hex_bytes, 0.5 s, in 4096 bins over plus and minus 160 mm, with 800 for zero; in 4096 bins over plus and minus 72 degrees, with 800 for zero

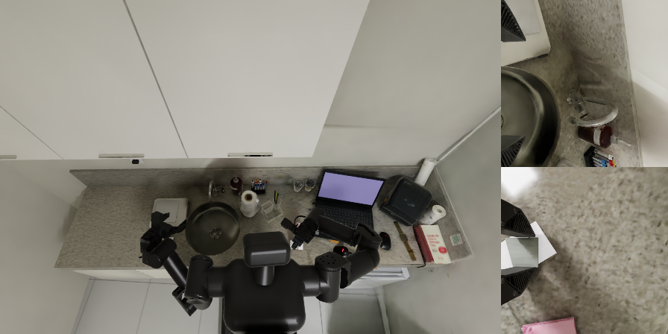R 261 1444 377, -1 100 1, 62 0 78, 37. L -404 1244 475, 32 59 74, 93 -5 -36, 103. Camera 1460, -1 84 54, 100 1 0

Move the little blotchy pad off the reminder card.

8918267177FE7FF7FFCB2800800800800800800000
